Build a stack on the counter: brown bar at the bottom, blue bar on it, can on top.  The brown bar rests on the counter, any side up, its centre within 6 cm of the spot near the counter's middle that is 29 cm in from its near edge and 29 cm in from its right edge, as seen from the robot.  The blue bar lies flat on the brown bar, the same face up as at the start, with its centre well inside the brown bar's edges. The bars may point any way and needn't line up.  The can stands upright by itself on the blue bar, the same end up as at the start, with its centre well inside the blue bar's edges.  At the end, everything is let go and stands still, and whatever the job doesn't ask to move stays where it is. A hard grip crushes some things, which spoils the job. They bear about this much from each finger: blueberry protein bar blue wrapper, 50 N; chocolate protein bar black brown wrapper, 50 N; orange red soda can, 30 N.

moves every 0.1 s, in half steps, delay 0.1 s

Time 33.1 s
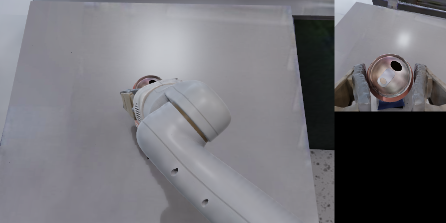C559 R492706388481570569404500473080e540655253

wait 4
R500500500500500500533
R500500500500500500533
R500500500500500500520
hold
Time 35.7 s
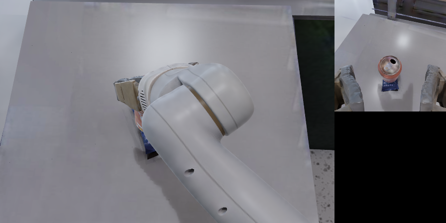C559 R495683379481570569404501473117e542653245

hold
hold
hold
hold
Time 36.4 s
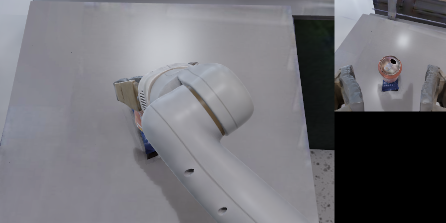C559 R495683379481570569404501473117e542653245

done
